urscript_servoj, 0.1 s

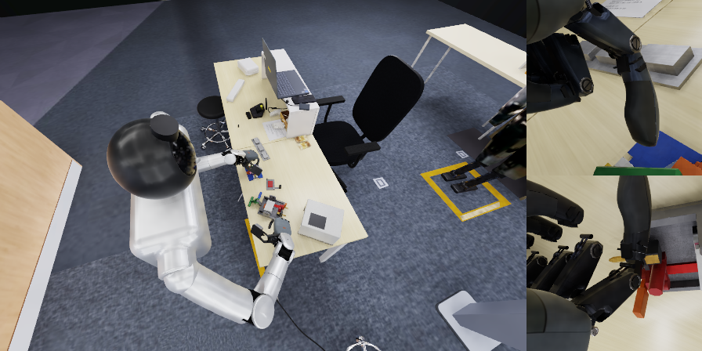R joints -42 -34 67 -82 30 26 -29, 322 -159 71, -31 13 -94, 40 92 0, 38, tips 22 90 51, 6 152 133, -22 87 78, -43 102 82, -63 120 75. L joints -3 -5 -3 -96 -69 -33 27, 378 263 54, 4 -7 -100, -92 -38 -1, 37, tips 20 -59 61, 15 -141 138, -18 -101 59, -38 -117 63, -56 -130 67. Camera 177 -462 1081, 19 52 -83, 94 -34 0
servoj([-0.7370, -0.5915, 1.1771, -1.4356, 0.5272, 0.4504, -0.5034]) # right
rq_move(160) # right
set_thumb([0.022, 0.090, 0.051]) # right
set_index([0.006, 0.152, 0.133]) # right
set_middle([-0.022, 0.087, 0.078]) # right
set_ring([-0.043, 0.102, 0.082]) # right
set_little([-0.063, 0.120, 0.075]) # right
servoj([-0.0463, -0.0803, -0.0519, -1.6778, -1.1993, -0.5809, 0.4726]) # left
rq_move(163) # left
set_thumb([0.020, -0.059, 0.061]) # left
set_index([0.015, -0.141, 0.138]) # left
set_middle([-0.018, -0.101, 0.059]) # left
set_ring([-0.038, -0.117, 0.063]) # left
set_little([-0.056, -0.130, 0.067]) # left

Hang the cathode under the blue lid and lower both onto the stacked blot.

rq_move(156) # right
set_thumb([0.022, 0.090, 0.050]) # right
set_index([0.006, 0.152, 0.132]) # right
servoj([-0.0423, -0.0792, -0.0527, -1.6682, -1.2026, -0.5670, 0.4664]) # left
rq_move(146) # left
set_index([0.015, -0.140, 0.138]) # left
